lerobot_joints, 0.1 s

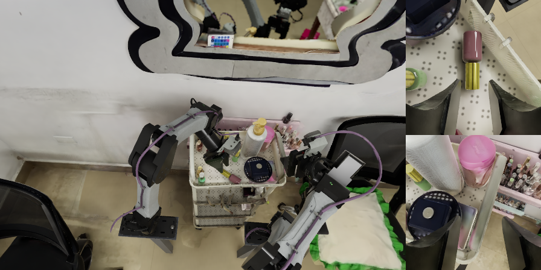R joints -41 42 43 -46 -56 -39, 221 -252 307, 84 37 -40, 39 -92 -2, 51. L joints -31 108 82 -74 55 93, 208 -34 222, -51 -65 -56, -84 53 14, 34. Camera -158 41 1016, 53 1 -85, 6 -100 2
{"right_j1.pos": -40.9, "right_j2.pos": 42.4, "right_j3.pos": 42.6, "right_j4.pos": -45.9, "right_j5.pos": -56.1, "right_j6.pos": -39.2, "right_grip.pos": 59, "left_j1.pos": -31.1, "left_j2.pos": 107.6, "left_j3.pos": 81.8, "left_j4.pos": -74.0, "left_j5.pos": 55.0, "left_j6.pos": 92.5, "left_grip.pos": 39}

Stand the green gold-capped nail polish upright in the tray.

{"right_j1.pos": -40.9, "right_j2.pos": 42.4, "right_j3.pos": 42.6, "right_j4.pos": -45.9, "right_j5.pos": -56.1, "right_j6.pos": -39.2, "right_grip.pos": 60, "left_j1.pos": -32.4, "left_j2.pos": 107.4, "left_j3.pos": 76.9, "left_j4.pos": -66.2, "left_j5.pos": 55.1, "left_j6.pos": 89.6, "left_grip.pos": 38}
